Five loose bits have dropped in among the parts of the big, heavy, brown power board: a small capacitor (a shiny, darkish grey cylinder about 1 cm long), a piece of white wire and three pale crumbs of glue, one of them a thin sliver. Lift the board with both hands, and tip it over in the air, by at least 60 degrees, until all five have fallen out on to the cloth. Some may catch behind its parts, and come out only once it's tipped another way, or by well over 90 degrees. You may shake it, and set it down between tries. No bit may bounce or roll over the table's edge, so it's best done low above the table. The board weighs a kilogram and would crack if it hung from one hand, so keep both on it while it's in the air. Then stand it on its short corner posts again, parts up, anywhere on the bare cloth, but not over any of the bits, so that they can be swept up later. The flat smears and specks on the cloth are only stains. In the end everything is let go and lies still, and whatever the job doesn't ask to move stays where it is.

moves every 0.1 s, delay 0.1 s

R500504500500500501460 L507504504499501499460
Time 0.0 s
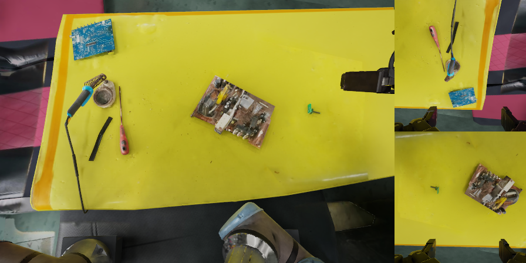C574 R571584295499587549400501497087 L402581290500587550400501498088

R501508501500500503460 L513508508498503498460
R501516502499500506460 L527517517496506496460
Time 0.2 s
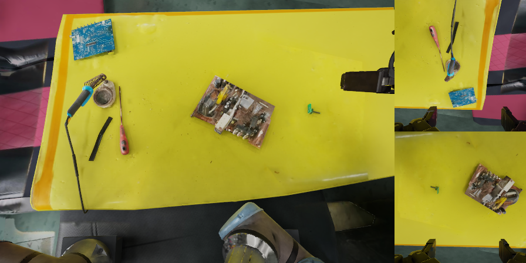C574 R571584295499587549400501497087 L403581290500587550400502498088

R502523502499501508490 L538524524494508494490
R502533504498501512460 L554534533491511492460
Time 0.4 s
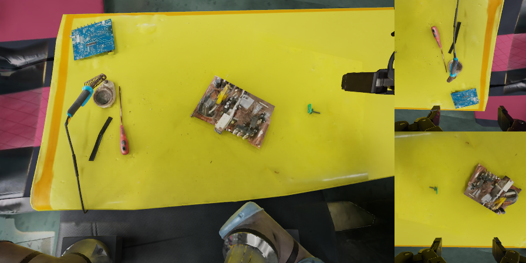C574 R572586295498587549400499497065 L405583291503587548400503500071

R503541505498501515470 L566542540489514490470
R503547506498502517479 L576549546487516489485
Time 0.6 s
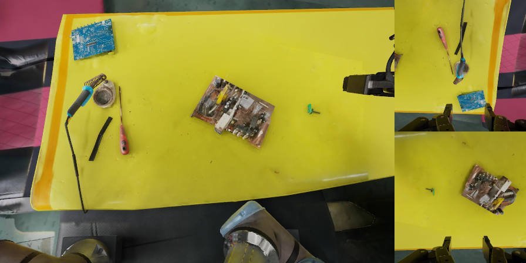C574 R572589295494587548400495497047 L411586295507589545400506504048

R504551506498502519479 L582554550486517488486
R504553506497502519492 L586557551485518487489
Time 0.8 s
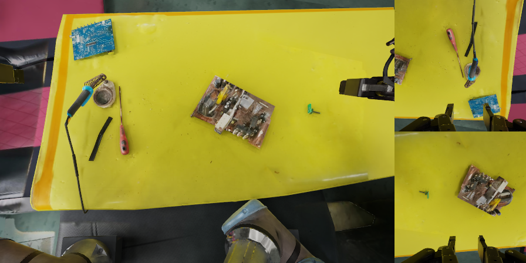C574 R572595296488587548401488498031 L420592300514591540401511510040

R504555507497502520500 L587557553485518487500
R503556507497502520500 L588558553485519486500
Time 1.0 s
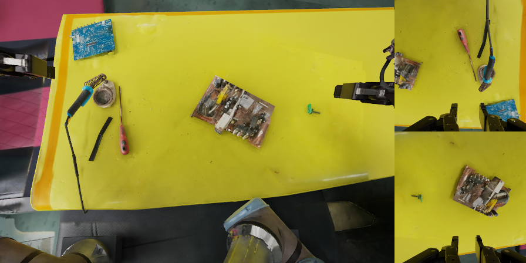C574 R573601297482586547402480499026 L430599306521592533403517516033

R503557508497502521500 L588558553485519486500
R502557508497502521500 L588559552486519486500
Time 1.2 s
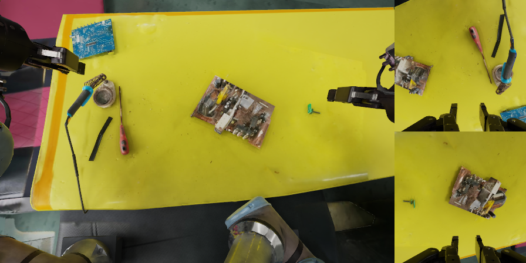C574 R573608298475585546404472500026 L440606313529593525405523522033

R502558508497502521500 L587560552486519486500
R501559509497502522500 L587562552486518486500
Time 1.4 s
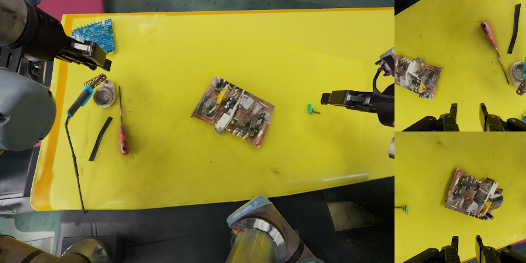C574 R573615299468583545407464501026 L451613319535592517409530528033

R501560509497502522500 L586563552485518486500
R501561511498502522500 L586564551485518486500
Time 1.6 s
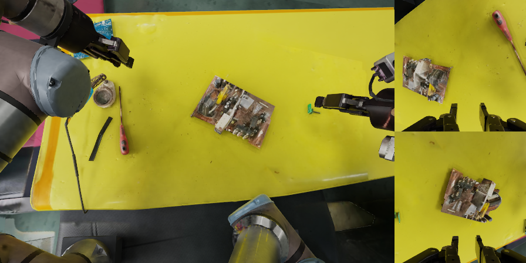C574 R574622300461581544410456502026 L461620325542591508413537533033

R500561511498502523500 L585565550485519486500
R499563513497502523500 L584567549485519486500
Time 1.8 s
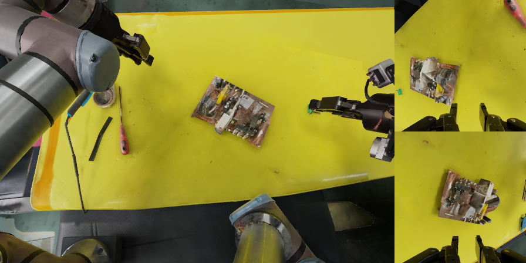C574 R574629301454577544415448503026 L471628331547588499418544537033

R498564514497502524500 L582569548485519487500
R497567515497502525500 L579572546485518487500
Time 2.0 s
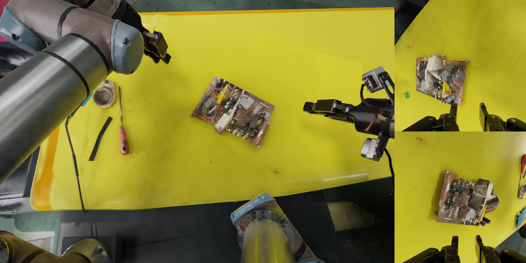C574 R574636302447573543420440504026 L481635337552585490424551540033

R495569517497502526500 L577574544486518487500
R494566518497503525500 L567572538487517488500
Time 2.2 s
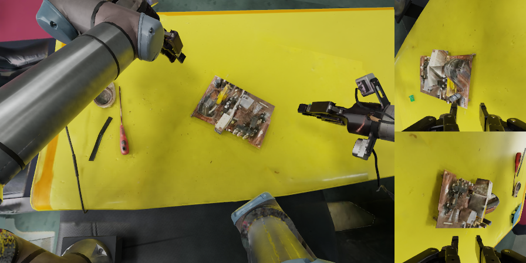C574 R573644304440568543427432506026 L491644343555581480430557542033

R492563519497503524500 L558569532488515489500
R492554517497502521500 L544559524490512491500
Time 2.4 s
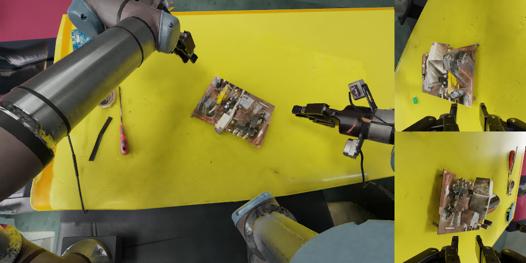C574 R573652306434561543435425507026 L500652348557577472436563544033

R492546516498502518500 L532550517492510492500
R493532511498501512500 L521535510495506495500
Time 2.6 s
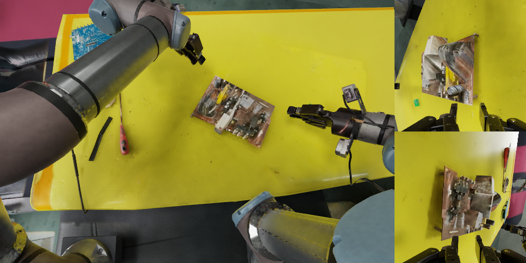C574 R572661309428554543444418509026 L506661351559573464442569544033

R495520507499501508500 L512522506497504497500
R498511504499500504500 L507512503498502498500
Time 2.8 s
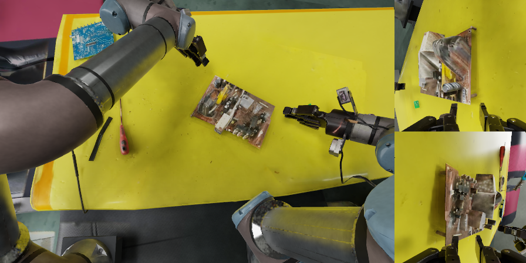C574 R571664310425551543448415510026 L508665353559571461445571544033

R499505503 L504506501
R500502502 L502503500
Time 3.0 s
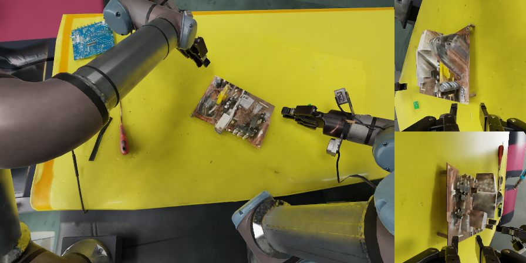C574 R571665310425550543449415511026 L509666353559570460445571544033

L502502500
hold
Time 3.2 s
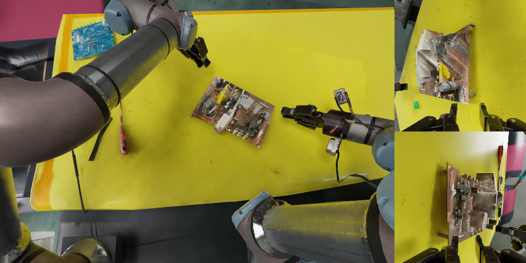C574 R571666311424550542449414511026 L509667353559570460446572544033

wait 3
R499505500 L504503498
R498510500 L507507495
R495521501 L514514490
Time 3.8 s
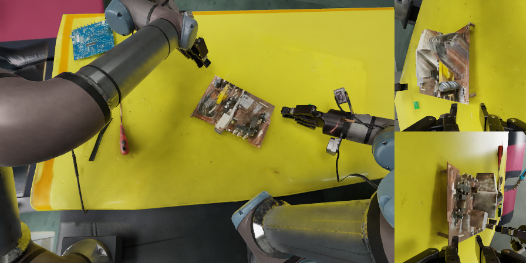C574 R571666311424550542450414511026 L510667353559570460446572544033

R491530502 L520522485
R486532505501501500500 L523526482
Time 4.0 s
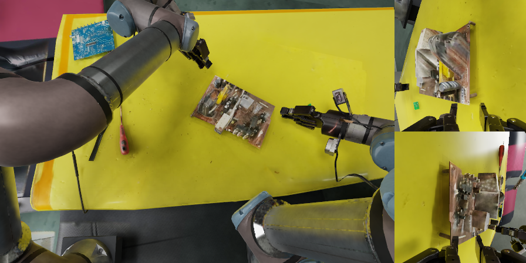C574 R570668311424550542450414511026 L511668352559570460446572544033

R483532507 L524528481
R482526508 L521525483
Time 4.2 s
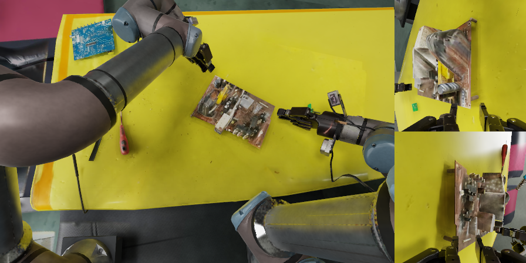C574 R569672312424550542450414510026 L514671350559570460446572544033

R482520509 L518521486
R483515508 L515518489
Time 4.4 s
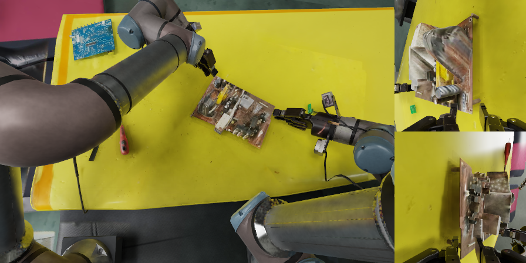C574 R567675313425550543450414510026 L517674348559570460446572544033

R484512507 L512515491
R489508505 L508511493
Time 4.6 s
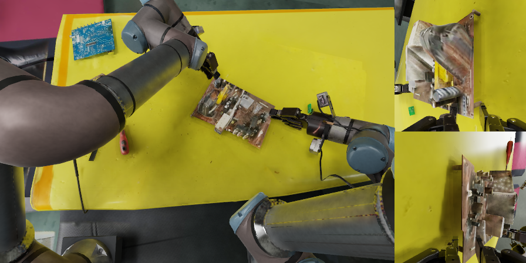C574 R565677314425549543450414510026 L519677346559570460446572544033

R492505503 L505507495
R496503502 L503504497
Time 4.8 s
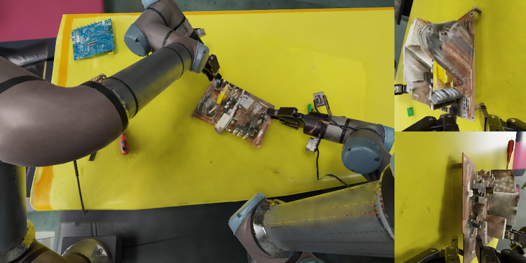C574 R563678315425549543450414510026 L520678345559570460446572544033

R498502501 L501503498
L500502499
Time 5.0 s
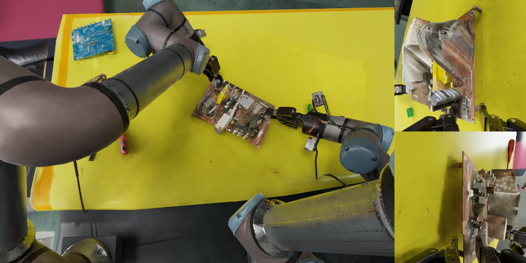C574 R563679315425549543450414510026 L520678345559570460446572544033

hold
hold
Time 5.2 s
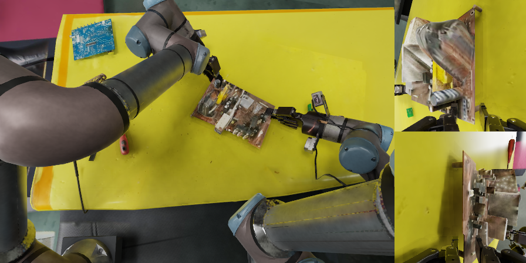C574 R563679315425549543450414510026 L520679345559570460446572544033

hold
R499500499500500500473 L500501500500501500467
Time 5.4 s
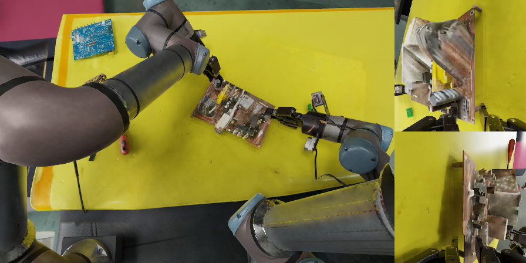C574 R563679315425549543450414510026 L520679345559570460446572544033

R499500499500500500473 L500501500500500500467
R499500499500500500473 L500501500500500500467
